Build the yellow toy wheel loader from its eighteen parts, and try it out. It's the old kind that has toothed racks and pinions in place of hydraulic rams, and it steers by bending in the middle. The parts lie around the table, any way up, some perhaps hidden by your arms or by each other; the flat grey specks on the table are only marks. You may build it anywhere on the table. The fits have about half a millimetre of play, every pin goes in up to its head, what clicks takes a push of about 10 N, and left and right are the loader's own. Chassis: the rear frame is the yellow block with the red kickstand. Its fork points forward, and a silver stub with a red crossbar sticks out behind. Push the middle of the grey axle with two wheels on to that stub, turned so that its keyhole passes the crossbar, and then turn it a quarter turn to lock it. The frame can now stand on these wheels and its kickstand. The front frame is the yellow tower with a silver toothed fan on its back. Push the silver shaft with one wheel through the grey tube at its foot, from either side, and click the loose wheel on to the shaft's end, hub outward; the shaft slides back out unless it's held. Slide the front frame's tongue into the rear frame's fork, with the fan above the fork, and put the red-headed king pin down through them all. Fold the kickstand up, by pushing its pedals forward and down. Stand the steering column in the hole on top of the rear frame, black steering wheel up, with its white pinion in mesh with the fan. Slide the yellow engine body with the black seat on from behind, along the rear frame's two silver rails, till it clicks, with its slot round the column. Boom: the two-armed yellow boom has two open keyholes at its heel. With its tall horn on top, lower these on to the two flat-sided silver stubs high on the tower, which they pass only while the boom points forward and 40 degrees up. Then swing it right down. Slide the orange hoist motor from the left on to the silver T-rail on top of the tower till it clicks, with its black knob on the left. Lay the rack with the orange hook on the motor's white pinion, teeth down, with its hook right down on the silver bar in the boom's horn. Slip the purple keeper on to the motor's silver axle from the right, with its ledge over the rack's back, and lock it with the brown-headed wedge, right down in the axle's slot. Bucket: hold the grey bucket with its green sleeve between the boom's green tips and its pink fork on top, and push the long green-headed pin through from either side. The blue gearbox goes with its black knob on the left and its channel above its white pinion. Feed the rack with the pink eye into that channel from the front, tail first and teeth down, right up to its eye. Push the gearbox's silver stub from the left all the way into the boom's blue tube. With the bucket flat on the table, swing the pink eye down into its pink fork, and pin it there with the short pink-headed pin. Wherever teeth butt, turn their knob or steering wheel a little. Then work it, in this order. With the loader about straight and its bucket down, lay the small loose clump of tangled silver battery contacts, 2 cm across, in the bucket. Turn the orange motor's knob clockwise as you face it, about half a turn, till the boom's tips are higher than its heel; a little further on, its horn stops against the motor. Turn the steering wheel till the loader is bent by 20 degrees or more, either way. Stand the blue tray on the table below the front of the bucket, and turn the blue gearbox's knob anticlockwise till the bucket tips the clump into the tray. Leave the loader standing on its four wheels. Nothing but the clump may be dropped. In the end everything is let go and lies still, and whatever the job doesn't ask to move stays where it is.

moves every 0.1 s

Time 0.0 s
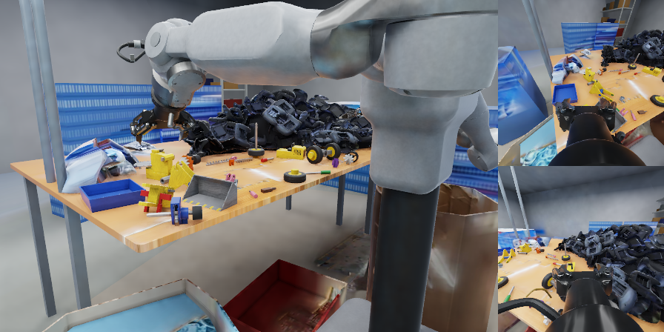C514 R598530602410526535536499593088e688550498 L446533439467560573591498542088e542491327

R497498500502496498500 L497501505504502501500
R494495499504493496500 L495502511507505502500
R492492500506489494500 L491506516511508503500
R490491499506486492500e523468537 L488506520514510505500e478493506
R489490501507485490500e525461542 L486508520513511505500e470491510
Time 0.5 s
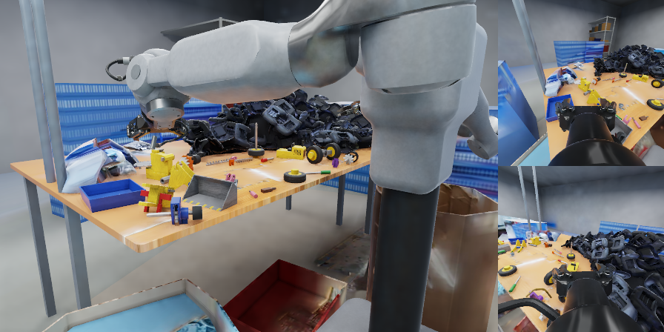C514 R593526602408532521518487597088e694541509 L443533448474542587596499529088e535490330

R489493500506485489500 L486509520511512505500
R488492500506486489500 L483506521510513506500
R487489500506486489500 L481505521508514507500
R486488500506486488500e511445542 L480503522505515508500
R486487501506487487500e509439541 L479501523502515509500
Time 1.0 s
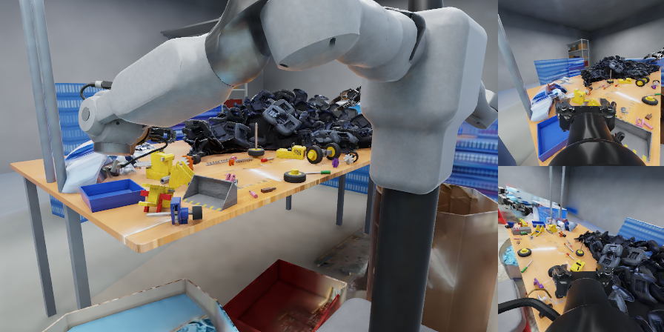C514 R586520601413549502489476596088e699518531 L436532461496524597600509502088e512483342

R487490501506488486500 L478498523498516509500
R486489500505488486500 L478498521495515509500
R485486500506489486500 L478496518492513510500
R485485501507489485500 L481496516489513510500
R485486500506490485500e481427525 L483491515487512510500
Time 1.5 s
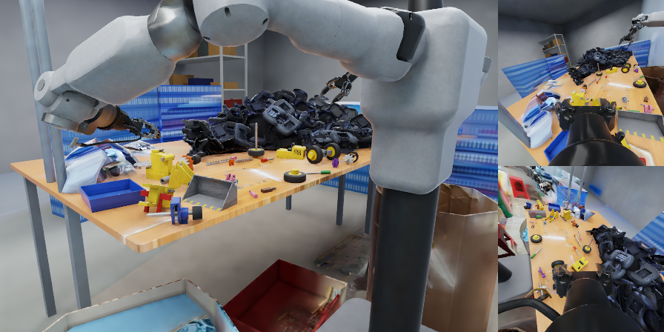C514 R578513600429570492462472588088e695486548 L428531472517538591594522473088e493473363

R485486502507491484500 L484488514487510510500
R485488501507492484500 L486486511486509509500
R485486501507492484500 L489488508485508509500
R486487501508493483500e463437507 L490487506485507509500
R486487501509494484500e461439502 L493488503484506508500
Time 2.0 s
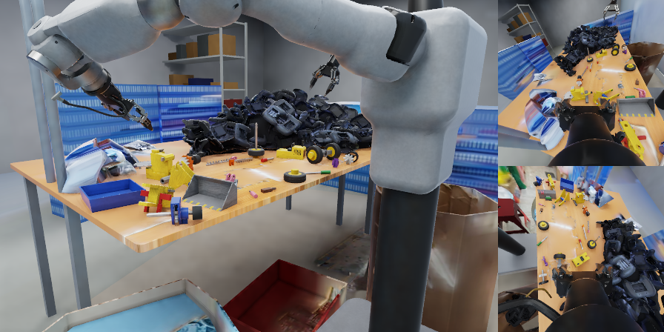C514 R569506600454589494442475578088e679453555 L424526476523563574584526452088e486464377

R487486501510494484500 L494488500483506509500
R488487502510495484500 L496486499484506510500
R487488502510495484500 L497486495484504510500
R487487501511496485500 L499486493483503510500
R492492501507498492500e473468487 L503483490483503510500
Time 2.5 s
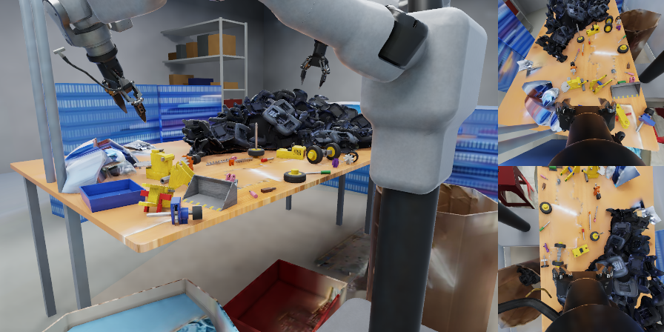C514 R562499600479597507429479568088e660432554 L422521473515586549575522438088e487453385

R497497500e488479488 L504481488484503511500e512467505
R504501503 L504479482485501511500e516465499
L504480479486500511500
L503486485491500507500
Re494489492 L504488490494500505500
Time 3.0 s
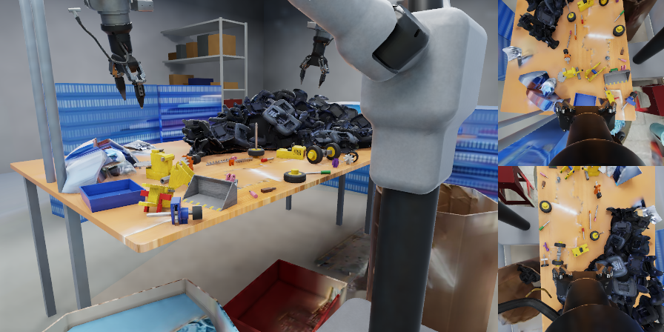C514 R562499600479598508429480568088e658427551 L423512465500596529571520433088e493440384

Re493486490 L502490488494499504500e511482498
R501499501 L503489490495499504500e512481500
L501492490496499504500
L501494491497499503500
Re494491493 L501495494497499502500
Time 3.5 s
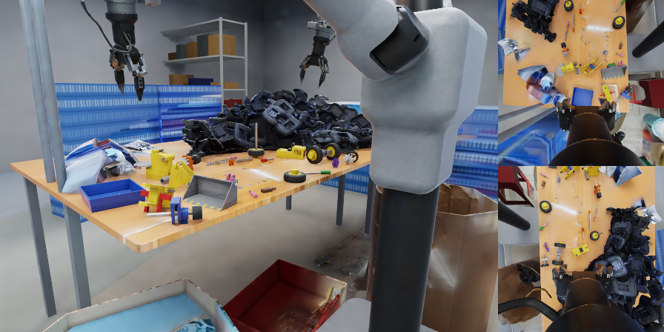C514 R563499600480598508429480568088e656424548 L424508461494597522571520433088e497435383

Re493489492 L501495494497499502500e509486504
R502499502 L502495494498499502500e510483505
L501495492497499502500
L500497494
Re496494495 L500498498
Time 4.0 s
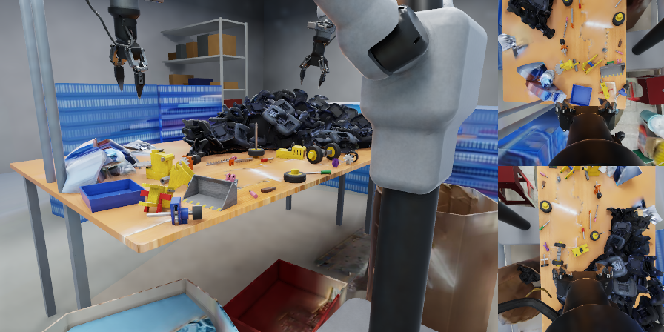C514 R563499600480598508429480568088e655421546 L424506458491598518572519433088e500430384

Re496494495
hold
hold
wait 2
R491509501497502501500
R483519502495503503500
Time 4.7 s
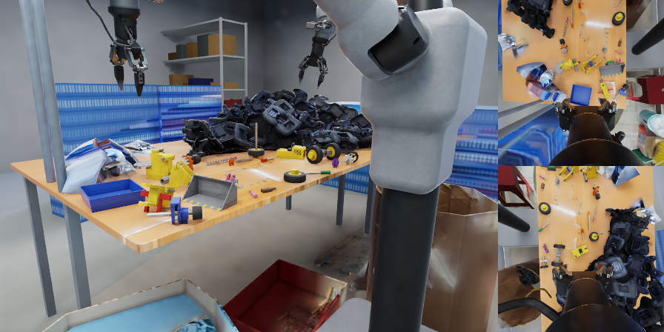C514 R560501600478597506431480569088e652421546 L424506458491598518572519433088e500429384

R479528504494504503500
R478529504493505503500
R477529504493506503500
R486518503496503502500
R486518503497502502500
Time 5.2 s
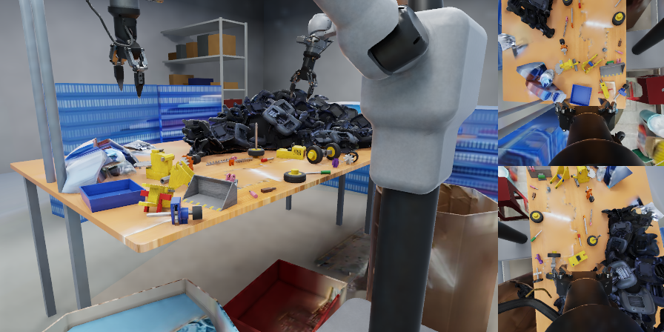C514 R550513602473596499437483576088e644426553 L424506458491598518572519433088e500429384

R479522504496504503500e482510510
R478530503494505502500e477514512
R487519503496503501500
R486519503497502501500
R479522503496503503500
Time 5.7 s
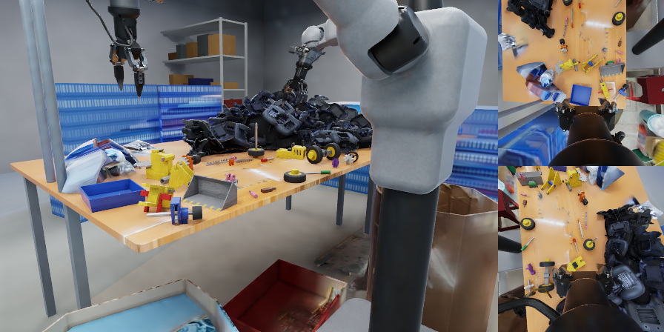C514 R541524604469595493442486580088e637432558 L424506458491598518572519433088e500429384

R477530503494504503500
R487519503496503501500
R486519503497502501500
R479522503496503503500
R478530503495504502500
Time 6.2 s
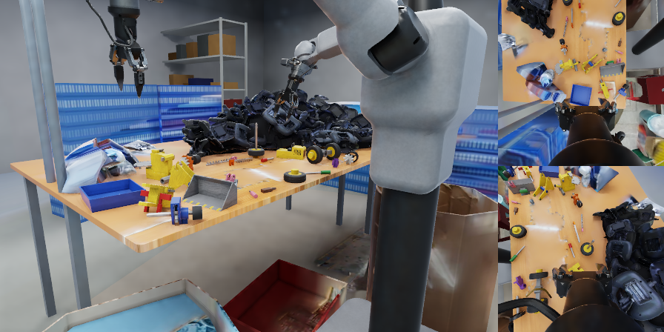C514 R531536606464593488447491585088e628440562 L424506458491598518572519433088e500429384

R479528503495504502500
R477528503495504503500
R481525504496503502500
R481526503496503502500
R479526502495504503500e484528507
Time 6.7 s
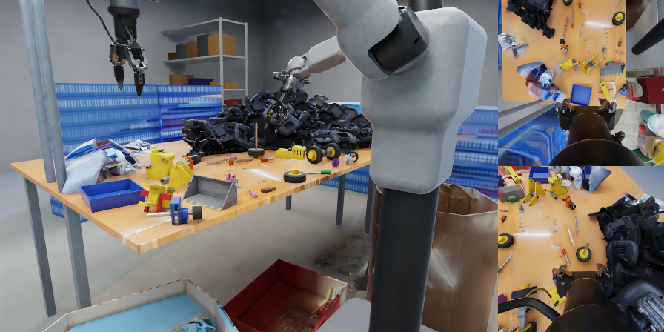C514 R520548607459590483453495588088e618451566 L424506458491598518572519433088e500429384

R484524502496503502500
R487520501496503502500
R487516499497503502500
R491517498497502501500
R492514498497501501500
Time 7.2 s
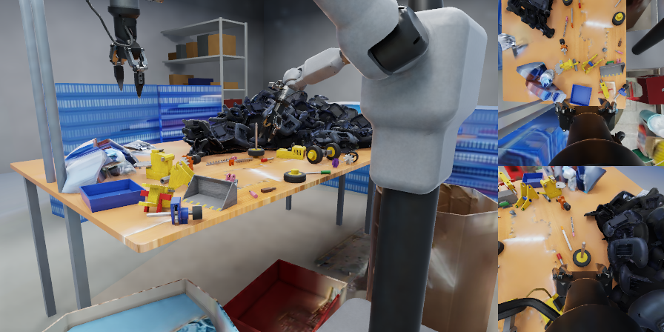C514 R514557607455587480457499590088e613460567 L424506458491598518572519433088e500429384

R495509499
R496508498
R496507497
R496508497
R497507498
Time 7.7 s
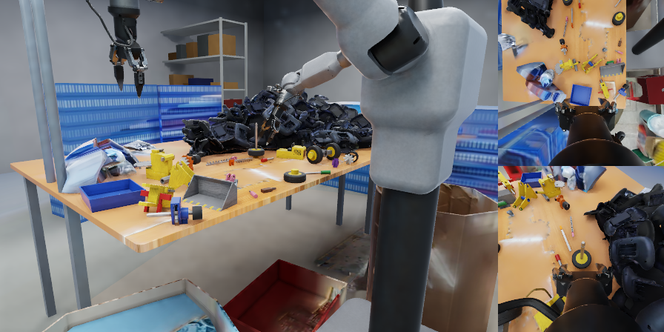C514 R512561607455587479458500591088e611463568 L424506458491598518572519433088e500429384

R496507497
R496508497
R498505498
R500502499
hold
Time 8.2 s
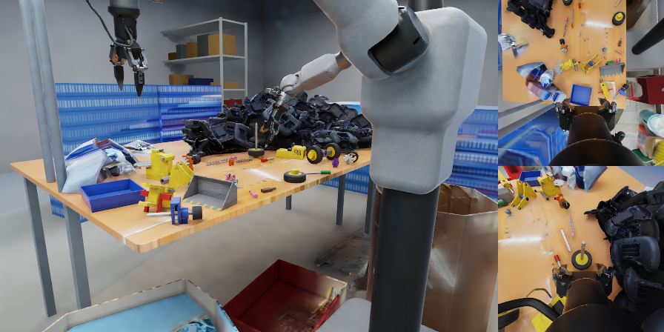C514 R511563606455587479458500591088e609465567 L424506458491598518572519433088e500429384

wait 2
R496505497499501501500
R493510496
R494513495
R494511496
R495508498
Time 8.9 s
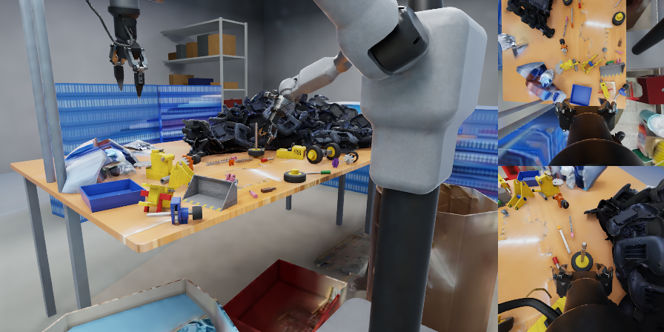C514 R509567605454586479458500591088e608467567 L424506458491598518572519433088e500429384

R498505499
R497504499
R496505499
R496507497
R497508498
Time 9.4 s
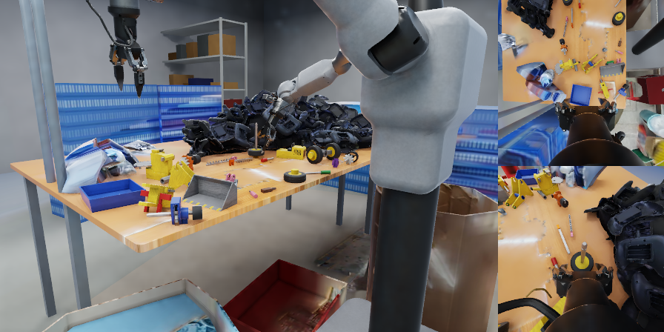C514 R507570604454586479458500591088e606469567 L424506458491598518572519433088e500429384

R498505499
R499502499500501500460
R499500500500501500460
R500500498500500500460
R500500499500500500460
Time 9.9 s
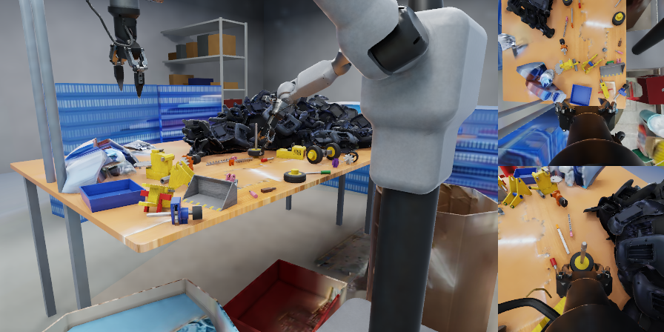C514 R507571604454586480459500591075e606469567 L424506458491598518572519433088e500429384

R500500499500500500460
R501500499500500500460
hold
hold
hold
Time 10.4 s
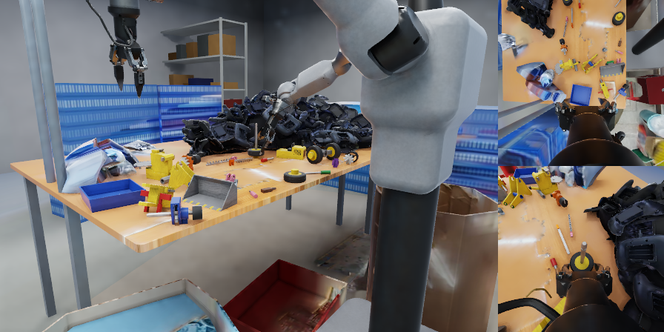C514 R507571604454586480459499591075e606469567 L424506458491598518572519433088e500429384

hold
R500496500
R500492500
R499480497
R499472493
R496475480
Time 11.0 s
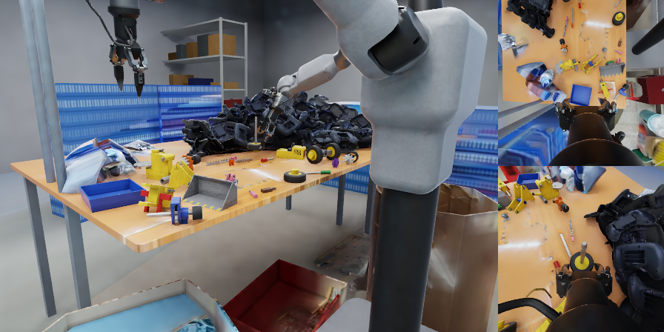C514 R506562602453586480460499591075e608464567 L424506458491598518572519433088e500429384

R494485469
R495494470
R494495469
R494495467
R494496471
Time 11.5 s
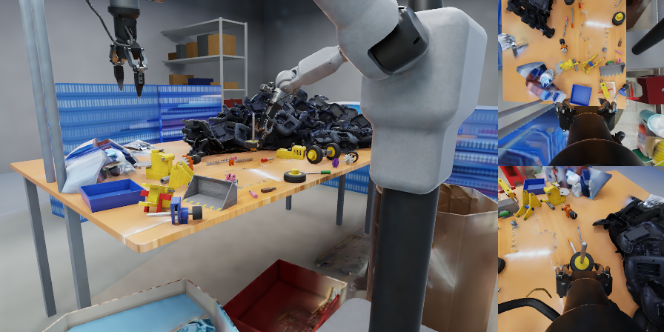C514 R503559588454586480459499591075e612456566 L424506458491598518572519433088e500429384

R495498471
R494498469
R494497470
R494498470e503499500
R493498467e502499500
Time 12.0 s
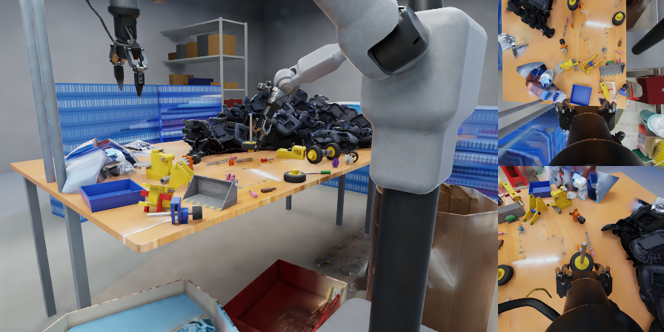C514 R500558575454586481460499592075e613454566 L424506458491598518572519433088e500429384

R493498466
R494499467
R492499465500498500490
R492499462
R493500463
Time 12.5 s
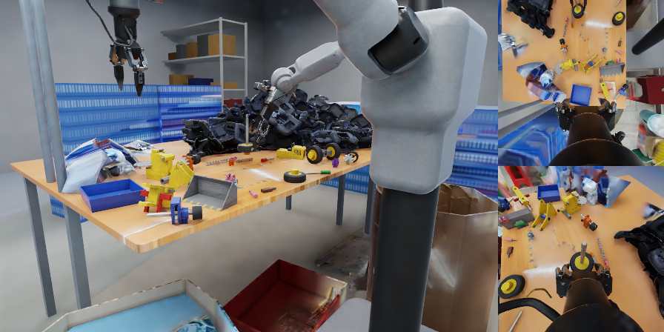C514 R497558559454586480459499591075e612452565 L424506458491598518572519433088e500429384

R493501462
R493501461e487489492
R493505466e485490491
R496509475
R498511480
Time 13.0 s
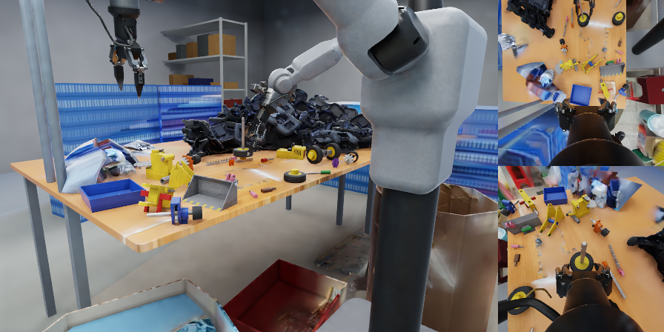C514 R493560544454586480458499591075e607449562 L424506458491598518572519433088e500429384

R498510482
R497507484
R498508491e490495494
R500509495e491495494
R501508501
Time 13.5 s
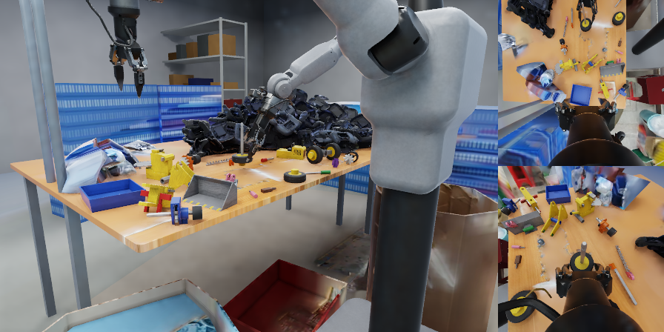C514 R493564539454586479458499591075e603449560 L424506458491598518572519433088e500429384

R500507501
R499508499
R499509500
R499506500
R499503501
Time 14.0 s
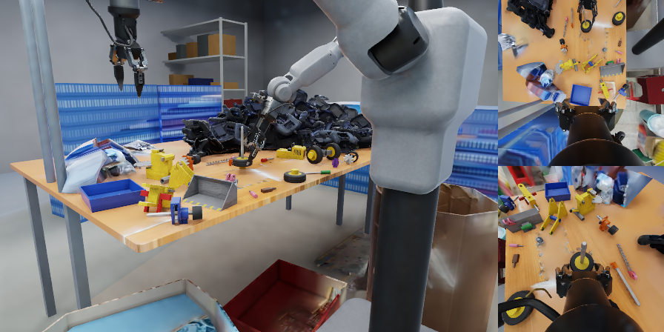C514 R493567539454586479458500591075e602451561 L424506458491598518572519433088e500429384

Re497496497
Re497496497
hold
hold
hold
R499502502500499501490
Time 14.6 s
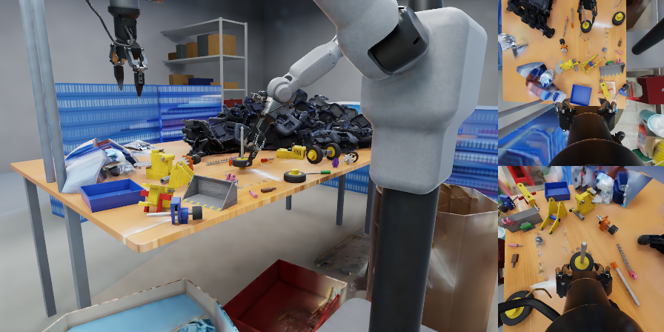C514 R492567539454586479458499591075e601450560 L424506458491598518572519433088e500429384

R500504504
R501507504501499500490
R501508502
R500508500
R500509500
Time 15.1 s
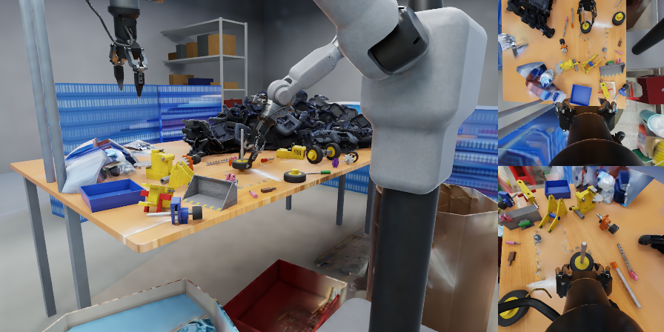C514 R492570540454586479456498590075e601451560 L424506458491598518572519433088e500429384

R500506501
R501503501
R501502500
R501502500
R501502500
R501502500
R501502500
R501502500
R500500500
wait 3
R500500500500500500514
R500500500500500500513
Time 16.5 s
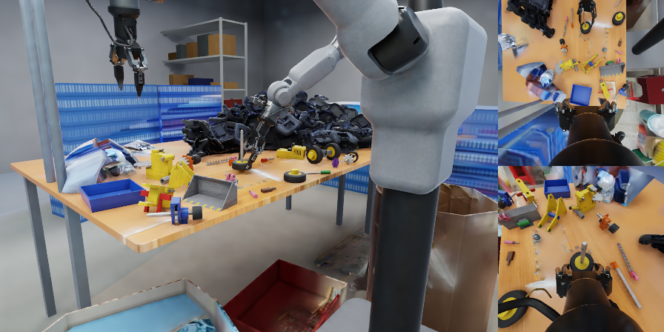C514 R492570540453586479456498590080e600452560 L424506458491598518572519433088e500429384

R500500500500500500511
hold
hold
hold
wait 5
R502496501 L504510495500498499460
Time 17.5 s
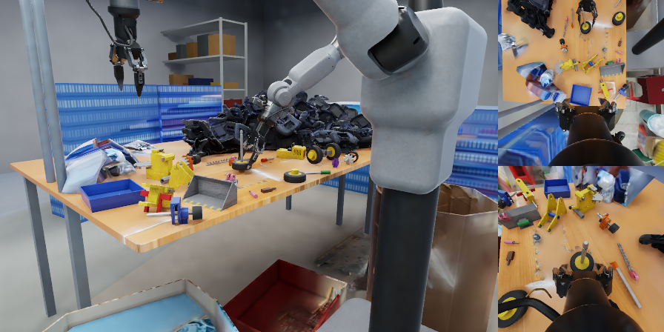C514 R492570540453586479456498590087e601452560 L424506458491598518572519434084e500430384

R504492502 L508520489499496497460
R507486503 L513530483499494495466
R510483504500500501500 L514532483499494495486
R511482504 L514532483499495495495e504501491
R512480504498501506500 L514531483499495496500e504499493
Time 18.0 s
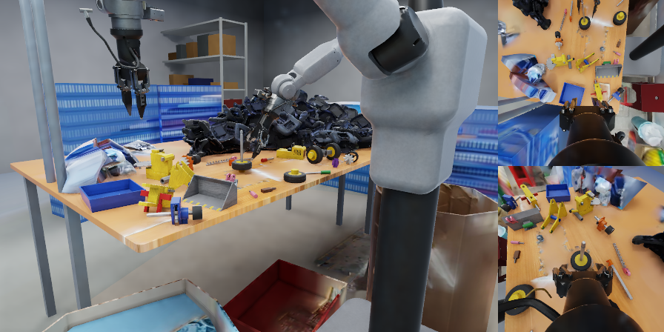C514 R496563542451585479457497590087e608448561 L429520450496599516580513441045e501432379

R513477505497502511500 L513531481499495496500
R516478506497504512500 L514531483499495495500
R517478504498504510500 L514532484499495495500
R519477504498504509500 L514532485499495496500
R518476505497504509500 L514532484500495496500
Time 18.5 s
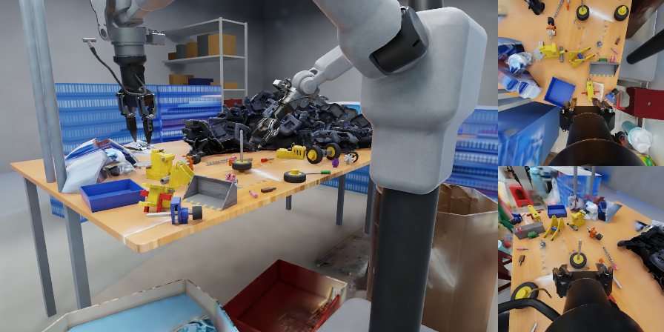C514 R503551547434573481465493593087e629447566 L435535442501599514585507448045e501436374

R521477506497505510461 L513533486500495496500
R524477507497506510461 L512535487499495496500e497508496
R526478505497506509471 L513535488499495496500e496507498
R526479506497507509490e555516498 L510530493499497496500
R528479507496508509500e557521495 L507525498499498497500
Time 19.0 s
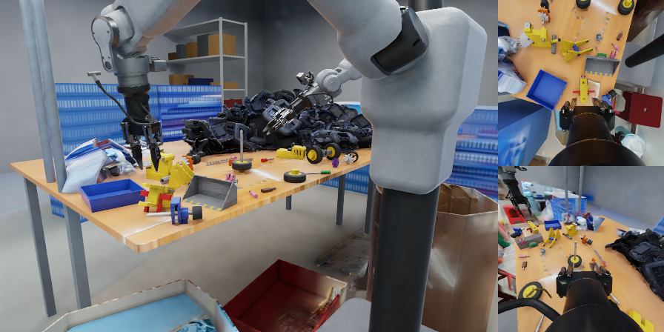C514 R516539552421560487478492597049e655452565 L440550437505599513589501455045e499440371

R529480507496508510500 L504521502
R517487502498504506500 L503513502
R519491502498505505500 L503506501
R526486507498508507500 L502501502
R533487508496509508500 L502501502
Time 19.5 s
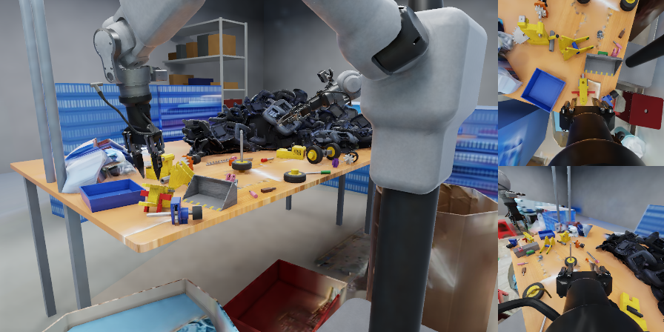C514 R529533557413549496492494599049e679465559 L440554437506599513590501456045e498441372

R518490501497505506500 L501501501
R519493502498506505500
R527491507498508506500 L501501501
R532492508496510508500
R532492507497510508500
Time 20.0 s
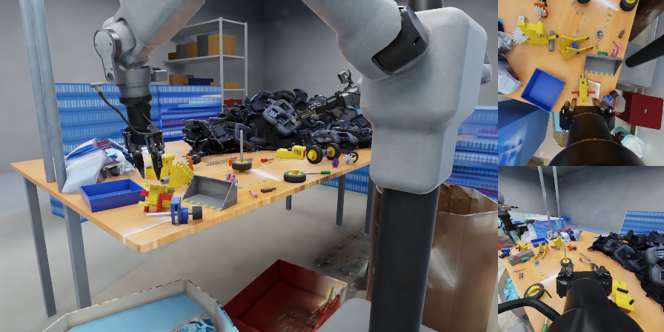C514 R543529562408539507507497600049e700489543 L440555437506599513590500456045e498441372

R533494507497511507500
R533497507497511507500
R520498503498506504500
R520502503499506503500
R528504507499509504500
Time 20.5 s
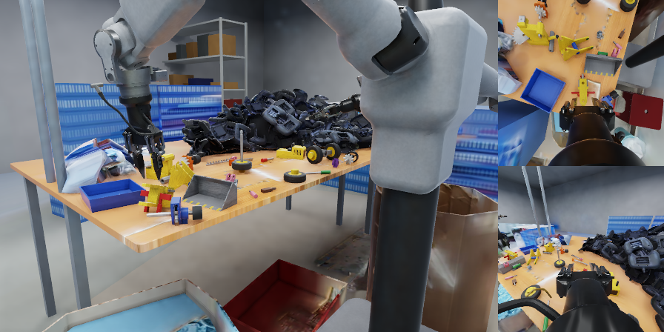C514 R557529566408532522523501597049e711508519 L440555437506599513590500456045e498441372

R534508508497511504500
R521504504499507502500
R520507503500504500500
R526511506500504499500
R532517509500506498500
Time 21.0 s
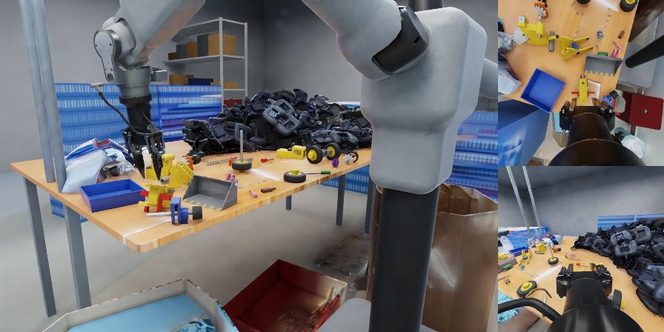C514 R571534569410531532534503594049e716510499 L440555437506599513590500456045e498441372

R521511507500504499500
R519514505499503498500
R524519507500504497500
R529524509499506497500
R518515505499504498500e501500482
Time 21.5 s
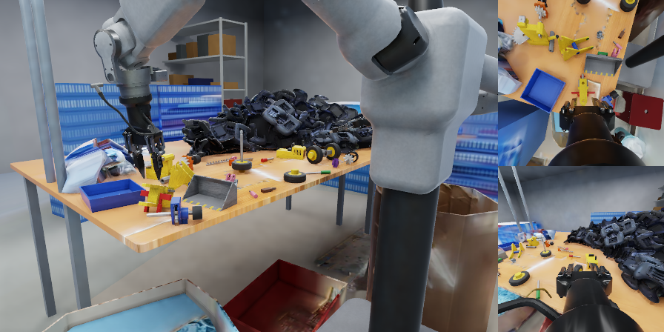C514 R582543572414535538541502591049e718508488 L440555437506599513590500456045e498441372

R515515504500503498500e500501485
R516517504500503498500
R518520504499504498500
R512514502499503499500
R509511502
